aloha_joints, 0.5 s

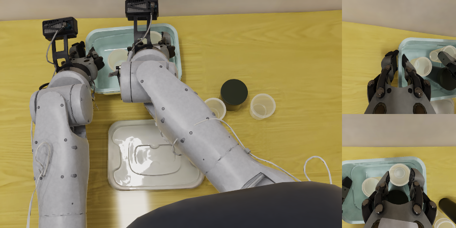R joints -44 -109 61 -45 -84 40 45, 590 21 73, 65 -6 -76, -9 -100 1, 51. L joints 64 -95 -87 -76 84 2 -47, 585 171 71, 71 -13 -69, -3 -99 15, 8. Camera 186 29 1008, 24 -3 -97, -13 -99 0
[1.118, -1.657, -1.518, -1.325, 1.463, 0.030, -0.814, 0.07, -0.763, -1.894, 1.061, -0.787, -1.461, 0.697, 0.777, 0.42]

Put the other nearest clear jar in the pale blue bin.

[1.118, -1.657, -1.518, -1.325, 1.463, 0.030, -0.814, 0.00, -0.738, -1.882, 1.014, -0.728, -1.361, 0.710, 0.724, 0.54]
